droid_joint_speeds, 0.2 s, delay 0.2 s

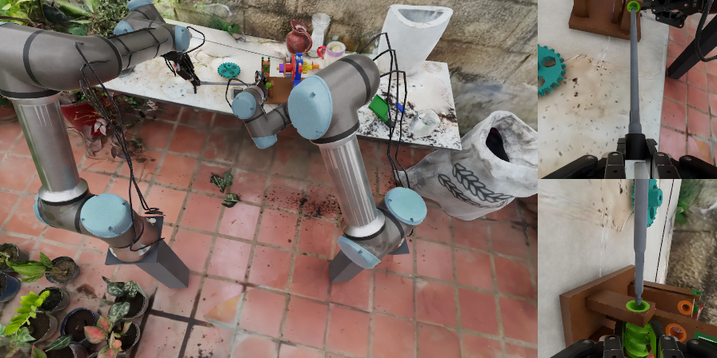R joints 127 -52 108 -190 -135 119, 578 -37 83, 83 -26 -50, 51 -4 86, 30. L joints 73 -63 90 -110 -119 -108, 594 236 98, -23 -44 -87, -97 1 25, 23. Camera -341 3 944, 49 -4 -87, -4 -100 2

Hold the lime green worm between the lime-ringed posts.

[-0.01, 0.00, 0.00, 0.00, 0.01, 0.00, 1.00, 0.00, 0.00, -0.01, 0.01, 0.00, 0.00, 1.00]
